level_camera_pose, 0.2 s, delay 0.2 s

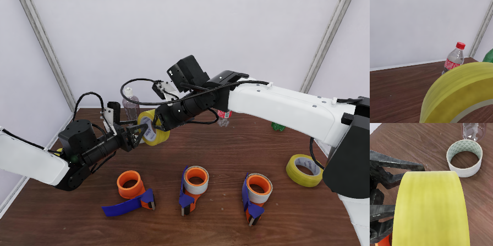R -72 365 444, -63 69 35, 66 26 70, 42. L -147 398 473, 65 3 76, 74 -25 -62, 54. Camera 575, 0 63 77, 100 0 0
R482591361437569535566526570042 L463600368565503576574475438054

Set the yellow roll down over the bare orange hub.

R482591361437569535566526570029 L463599368565502576574475438014
